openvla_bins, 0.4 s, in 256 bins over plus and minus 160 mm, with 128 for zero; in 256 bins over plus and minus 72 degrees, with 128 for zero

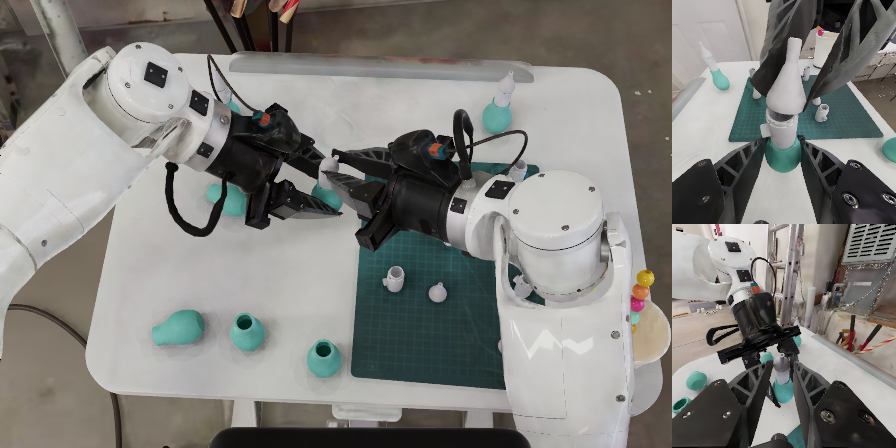R -2 -62 849, -75 -28 59, 59 -69 42, 20. L -8 -29 921, 77 37 52, -11 88 -47, 37. Camera 855, -2 -49 -87

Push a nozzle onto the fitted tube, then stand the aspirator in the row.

125 126 130 124 133 125 0 128 128 128 128 128 128 0
